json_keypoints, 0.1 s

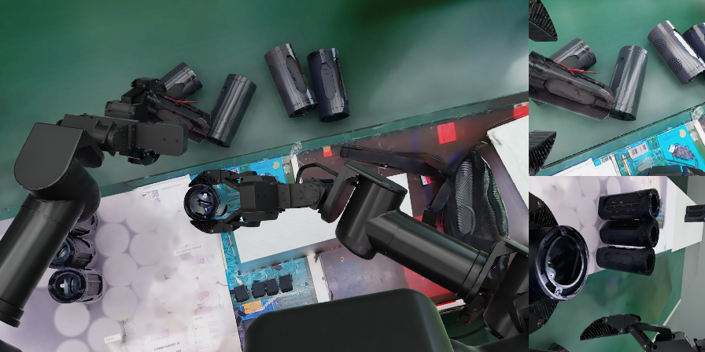R 331 122 115, 23 86 -46, 97 -20 12, 60. L 502 147 132, 28 -35 -89, -86 33 -39, 97. Camera 156 39 1206, 17 -5 -98, -26 -97 0
{"right": {"points": [303.0, 19.1, 169.7, 291.7, 130.0, 109.8, 369.9, 114.0, 119.4]}, "left": {"points": [468.4, 189.8, 239.0, 451.4, 166.4, 108.7, 551.7, 128.2, 154.9]}}

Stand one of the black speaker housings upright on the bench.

{"right": {"points": [298.5, 26.6, 164.5, 300.4, 137.9, 112.9, 349.7, 127.5, 117.1]}, "left": {"points": [476.4, 185.7, 237.1, 457.0, 169.2, 106.3, 553.4, 121.2, 149.5]}}
